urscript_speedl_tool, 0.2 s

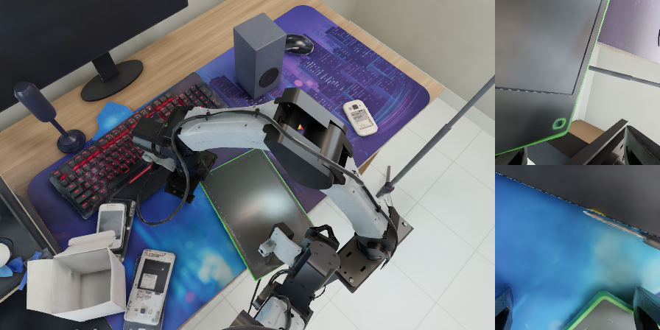R -128 752 320, -3 100 0, 42 2 91, 82. L 161 744 180, 42 61 67, 30 -79 53, 66. Camera 766, 0 90 44, 100 0 0

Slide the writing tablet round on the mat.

speedl(in_tool([-0.006, -0.025, 0.002, -0.02, -0.01, -0.04]), a=5) # right
rq_move(42) # right
speedl(in_tool([-0.010, 0.007, 0.012, -0.01, -0.02, 0.02]), a=5) # left
rq_move(83) # left
